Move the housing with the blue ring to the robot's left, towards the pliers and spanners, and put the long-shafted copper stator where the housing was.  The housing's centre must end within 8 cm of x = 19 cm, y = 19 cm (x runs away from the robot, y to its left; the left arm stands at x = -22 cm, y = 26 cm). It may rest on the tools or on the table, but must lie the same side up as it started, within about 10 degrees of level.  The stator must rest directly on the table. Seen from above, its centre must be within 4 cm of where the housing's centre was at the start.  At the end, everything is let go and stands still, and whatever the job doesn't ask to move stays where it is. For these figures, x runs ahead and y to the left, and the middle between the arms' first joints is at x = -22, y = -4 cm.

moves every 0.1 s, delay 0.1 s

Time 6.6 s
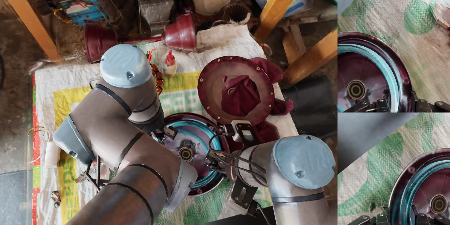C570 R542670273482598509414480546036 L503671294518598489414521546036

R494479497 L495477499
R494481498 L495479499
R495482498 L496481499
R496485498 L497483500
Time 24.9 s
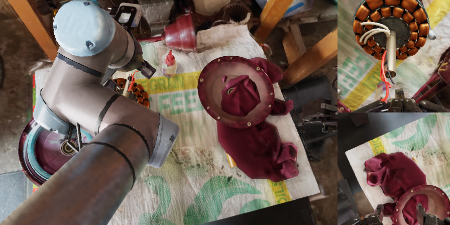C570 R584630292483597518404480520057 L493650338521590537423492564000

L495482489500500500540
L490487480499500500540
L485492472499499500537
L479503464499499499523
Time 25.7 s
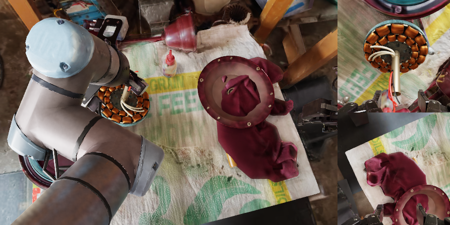C570 R584630292483597518404480520057 L486649325522590537423493563060

L488524482
L494518490
L497512496
L499509498
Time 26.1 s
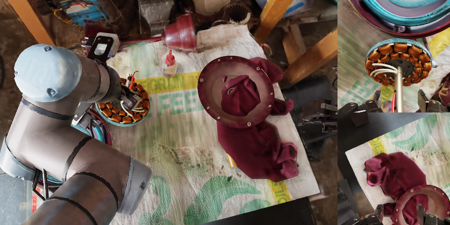C570 R584630292483597518404480520057 L483654321523590537423494564060

L499506499
L500504499
L500504499
L500503499
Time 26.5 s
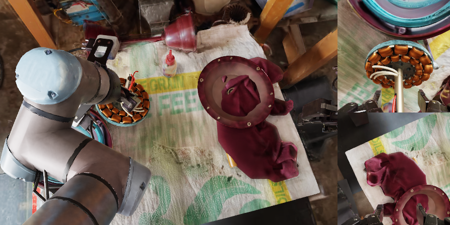C570 R584630292483597518404480520057 L483655321523590536423494564060

L500503499
L500502499
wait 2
L501504501
L501507502
L503513504
L504517505
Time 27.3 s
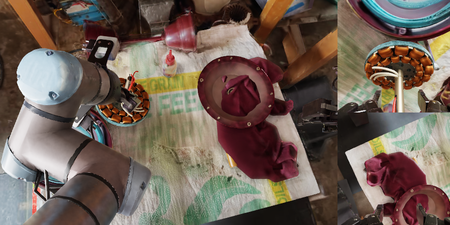C570 R584630292483597518404480520057 L483656321523590536423494564060

L504517506499499500500
L504516506
L503512504499499499460
L503507504500500499460
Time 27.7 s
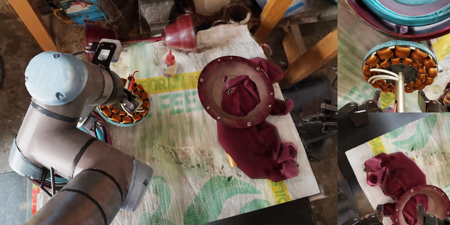C570 R584630292483597518404480520057 L483660322522591536423494563060

L502504502500500499460
L501502502
L500501501500500500460
L500501501500500500463
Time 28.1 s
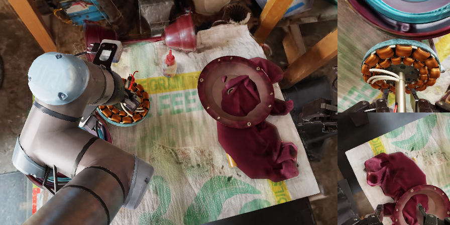C570 R584630292483597518404480520057 L484661323523591536423495563030

L500500501500500500477
L500500501500500500480
L500500501500500500485
L500500500500500500485
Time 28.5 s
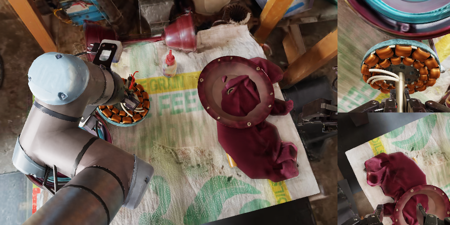C570 R584630292483597518404480520057 L484661323523591536423495563015

L500500500500500500485
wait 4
L501497501
L502495502
L504487504
L507480506
L509473507
L510467510
L509470508
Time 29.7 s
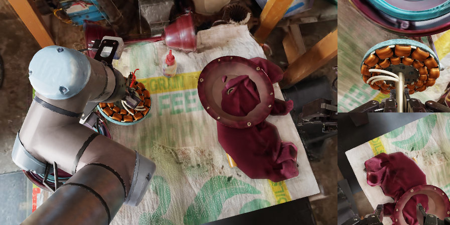C570 R584630292483597518404480520057 L485658324523591535423495563015

L508474507
L506481506
L504486504
L503490503
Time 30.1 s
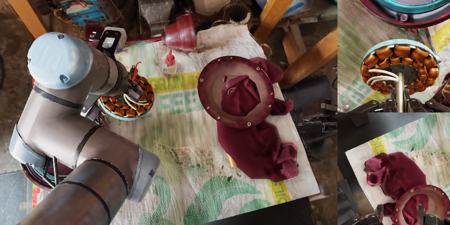C570 R584630292483597518404480520057 L486653325523591535423495563015

L502492503
L502493502
L501494502
L501494502
L501495502
L501495502
L501495502
L501495502
L501495502
L501495502
L501495502
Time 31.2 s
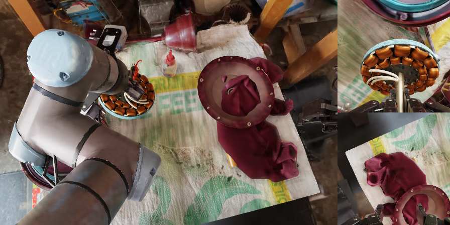C570 R584630292483597518404480520057 L487652325523591535423495563015

L501496502
L501498501
hold
hold
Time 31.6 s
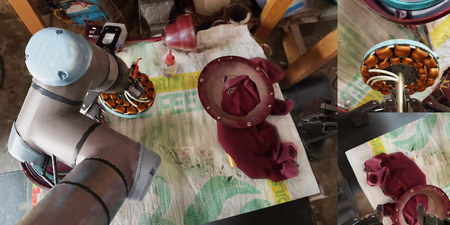C570 R584630292483597518404480520057 L487651326523590536423495563015

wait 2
L503499497
L506497494
L514490486
L521485478
L534482465
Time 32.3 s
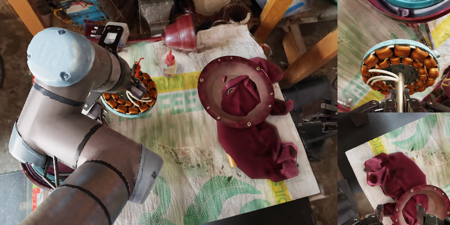C570 R584630292483597518404480520057 L489649324523590536423495563015

L546481455
L557489444
L565497436
L570506431
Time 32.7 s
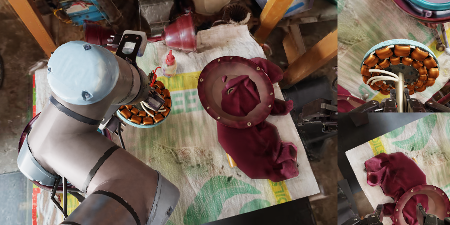C570 R584630292483597518404480520057 L499645315523590536423495563015

L573513428
L568518433499500502490
L563521438
L547527452497500505490
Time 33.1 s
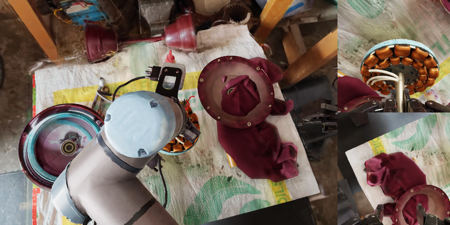C570 R584630292483597518404480520057 L517647299523591536423495563015

L533532465495500507490
L519532478494500508490
L509533486493500508490
L504527493494500507490
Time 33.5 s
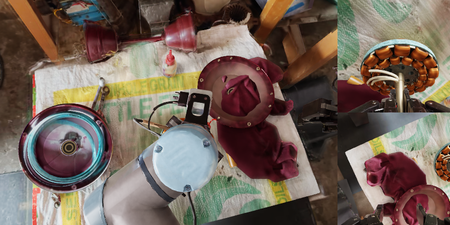C570 R584630292483597518404480520057 L527654290519593532423493564015

L501523496495500506490
L500517498496500505490
L500512499497500503490
L499508499498500502490
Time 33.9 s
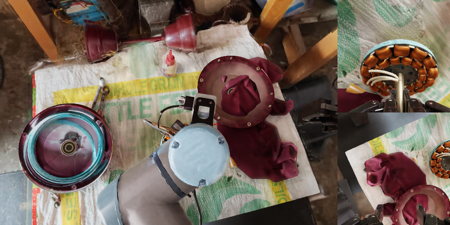C570 R584630292483597518404480520057 L528658289515595529423493564015

L499505499
L499504499
L498504500
L498503500
L498503500
L499503500
L499503499
L499503499
L499503499
L499503499
L499503499
L499503499
L499502500
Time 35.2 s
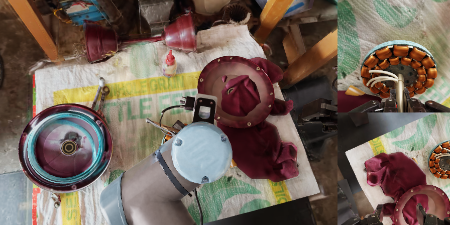C570 R584630292483597518404480520057 L528659289514595528423493564015

L499502500
hold
hold
hold
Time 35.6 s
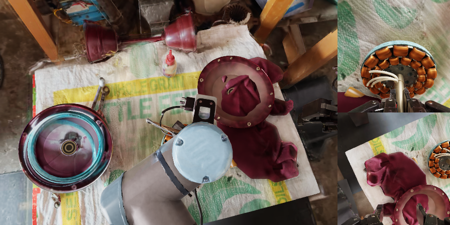C570 R584630292483597518404480520057 L528660289514595527423493564015

hold
hold
L500499500500500500540
L500499500500500500540
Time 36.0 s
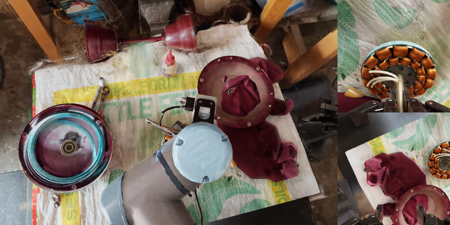C570 R584630292483597518404480520057 L528660289514595527423493564015

L500499500500500500540
L500499500500500500540
L499500500500500500540
L499500500500500500525
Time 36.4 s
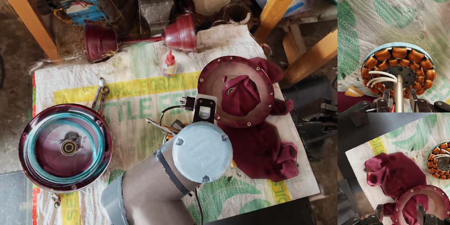C570 R584630292483597518404480520057 L528660289514595528423493564049

L499500500500500500511
L499500499500500500506
hold
hold
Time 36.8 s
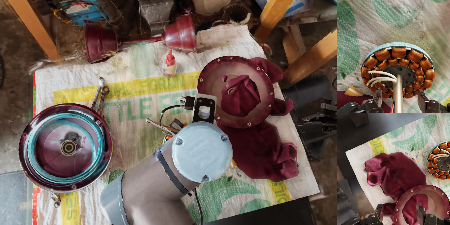C570 R584630292483597518404480520057 L528659289514595528423493564060

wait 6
L499493498
L498486497
L495465490
L492446485
L491429481
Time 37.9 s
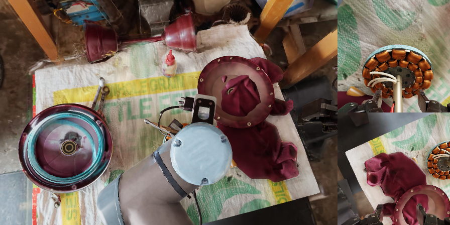C570 R584630292483597518404480520057 L527656287514595527423493564060

L489419478
L490429480
L491440484
L493460489
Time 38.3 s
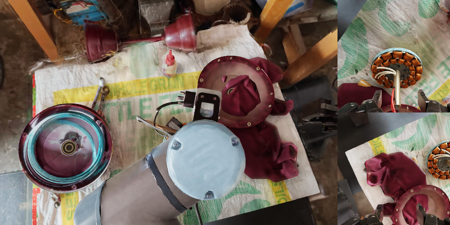C570 R584630292483597518404480520057 L524637282514595528423493564060

L496475494
L498486497
L499493499
L500496500
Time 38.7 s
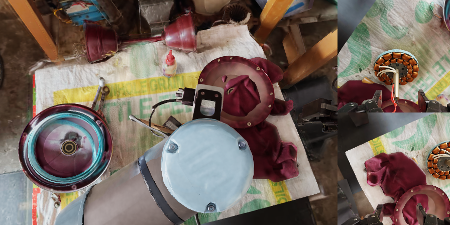C570 R584630292483597518404480520057 L523632280514595528423493564060

L500498500
L501498500
hold
hold
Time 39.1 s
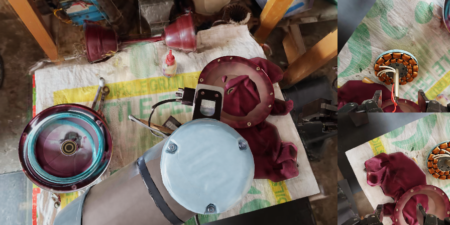C570 R584630292483597518404480520057 L523632280514595528423493564060

hold
hold
hold
hold
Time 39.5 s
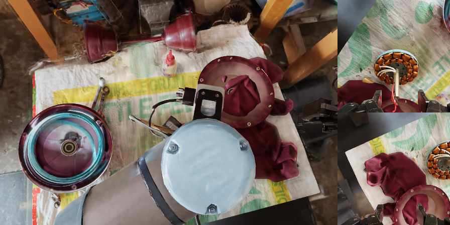C570 R584630292483597518404480520057 L523631280514595528423493564060

hold
hold
hold
hold
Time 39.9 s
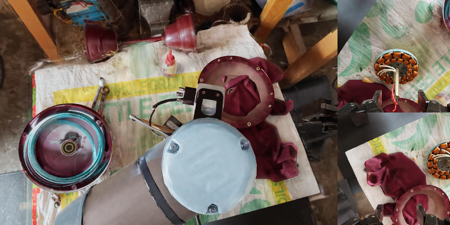C570 R584630292483597518404480520057 L524631280514595528423493564060

done
